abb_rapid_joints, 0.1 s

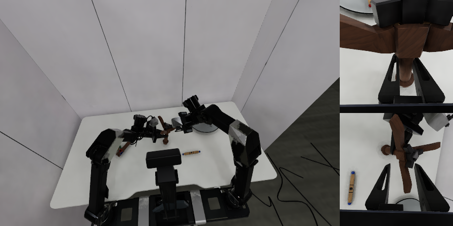R joints 31 107 -101 47 25 -70, 316 -68 199, 25 64 -73, 88 16 44, 40. L joints -29 124 -69 -19 -56 20, 351 -13 78, -1 -94 -33, -97 -7 22, 22. Camera -122 -13 809, 66 -4 -75, -10 -99 -3
T_ROB_R: MoveAbsJ [31.3,106.9,-100.8,47.3,24.6,-69.8], vmax, fine, tool0;
T_ROB_R: g_MoveTo 39.9;
T_ROB_L: MoveAbsJ [-29.2,124.2,-69.3,-18.8,-56.1,19.7], vmax, fine, tool0;
T_ROB_L: g_MoveTo 21.7;

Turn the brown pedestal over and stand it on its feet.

T_ROB_R: MoveAbsJ [35.1,100.8,-90.7,37.6,20.1,-73.3], vmax, fine, tool0;
T_ROB_R: g_MoveTo 40.0;
T_ROB_L: MoveAbsJ [-27.9,120.9,-77.3,-1.8,-55.8,20.2], vmax, fine, tool0;
T_ROB_L: g_MoveTo 0.5;
